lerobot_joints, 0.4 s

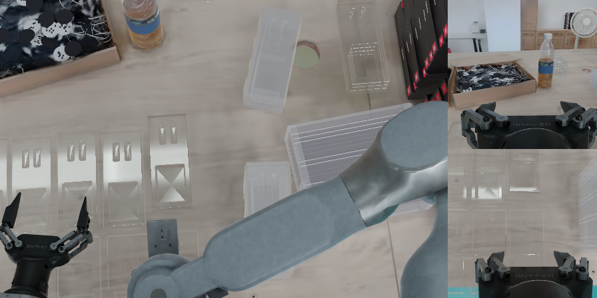R joints 13 80 -81 117 151 22 80, 286 42 98, 24 0 -97, 0 -100 0, 78. L joints 110 -73 -34 -128 -16 14 -1, 413 220 171, 94 -15 -30, -15 -99 2, 102. Camera 89 -21 1276, 32 -2 -95, -8 -100 0
{"right_j1.pos": 12.7, "right_j2.pos": 80.0, "right_j3.pos": -80.9, "right_j4.pos": 116.9, "right_j5.pos": 150.9, "right_j6.pos": 21.8, "right_j7.pos": 79.6, "right_grip.pos": 77, "left_j1.pos": 110.3, "left_j2.pos": -73.4, "left_j3.pos": -34.4, "left_j4.pos": -128.4, "left_j5.pos": -16.5, "left_j6.pos": 14.1, "left_j7.pos": -0.7, "left_grip.pos": 100}

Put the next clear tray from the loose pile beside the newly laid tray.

{"right_j1.pos": 13.2, "right_j2.pos": 79.9, "right_j3.pos": -80.4, "right_j4.pos": 117.3, "right_j5.pos": 151.2, "right_j6.pos": 21.7, "right_j7.pos": 79.9, "right_grip.pos": 78, "left_j1.pos": 110.3, "left_j2.pos": -73.4, "left_j3.pos": -34.4, "left_j4.pos": -128.4, "left_j5.pos": -16.5, "left_j6.pos": 14.1, "left_j7.pos": -0.7, "left_grip.pos": 100}
